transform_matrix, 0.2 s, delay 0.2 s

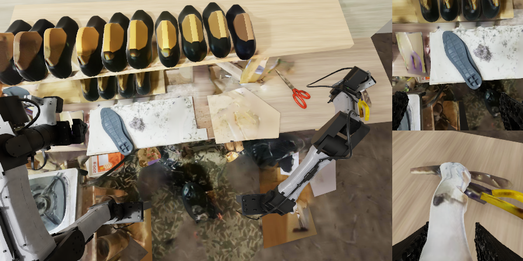R 475 -764 56, 30 -74 -60, -93 -35 -3, 44. L 273 353 316, 49 0 -87, -1 -100 -1, 94. Camera 67 -20 878, 30 -2 -96, -6 -100 0
right matrix: 0.186 -0.934 0.304 0.475 -0.567 -0.355 -0.744 -0.764 0.803 -0.034 -0.596 0.056; gripper: 0.044
left matrix: 0.871 -0.011 0.491 0.273 -0.012 -1.000 0.000 0.353 0.491 -0.006 -0.871 0.316; gripper: 0.094

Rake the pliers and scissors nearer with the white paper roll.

right matrix: 0.225 -0.959 0.171 0.449 -0.653 -0.279 -0.704 -0.680 0.723 0.047 -0.689 0.024; gripper: 0.005
